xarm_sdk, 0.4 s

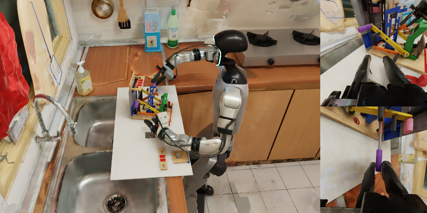R 366 -165 77, 61 46 -64, 72 3 70, 13. L 339 116 56, 66 -74 -13, -75 -65 -15, 27. Camera 143 1033 919, 12 -76 -64, -99 -16 0
right.set_servo_cartesian([365.6, -164.7, 76.5, 132.6, -18.4, 111.0])
right.set_gripper_position(156)
left.set_servo_cartesian([339.4, 116.0, 55.6, -130.8, -78.5, -97.7])
left.set_gripper_position(313)

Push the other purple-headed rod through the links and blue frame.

right.set_servo_cartesian([365.0, -159.0, 76.3, 132.3, -17.7, 111.7])
right.set_gripper_position(0)
left.set_servo_cartesian([339.3, 115.8, 55.8, -130.8, -78.6, -97.6])
left.set_gripper_position(318)
